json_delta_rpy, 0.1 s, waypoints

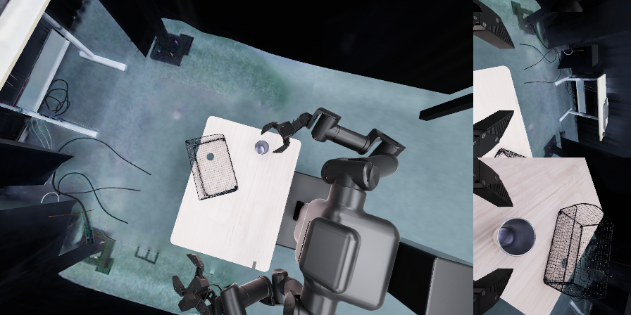R 245 -335 126, 46 52 -72, 75 -66 0, 108. L 489 334 228, 80 -23 -56, -27 -96 0, 108. Camera 348 -124 1154, 3 -9 -100, -96 -28 0

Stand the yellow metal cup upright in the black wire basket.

{"right": {"position": {"x": 13.3, "y": 16.9, "z": -19.7}, "rotation": {"roll": 0.1, "pitch": 0.0, "yaw": 0.2}}}
